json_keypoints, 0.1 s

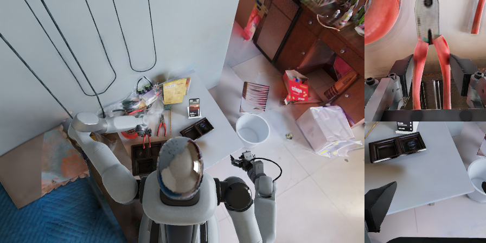R 293 -333 251, 77 23 -59, 28 -96 -1, 98. L 466 248 73, 15 1 -99, 10 -99 0, 44. Camera -170 -4 1485, 47 0 -88, 3 -100 1
{"right": {"points": [200.8, -360.8, 322.1, 277.0, -276.5, 251.4, 309.7, -390.3, 250.1]}, "left": {"points": [448.5, 246.4, 191.9, 469.7, 216.5, 73.2, 463.1, 279.8, 73.2]}}

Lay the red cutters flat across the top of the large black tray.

{"left": {"points": [411.1, 236.5, 191.3, 429.2, 228.5, 72.5, 427.0, 248.4, 72.5]}}
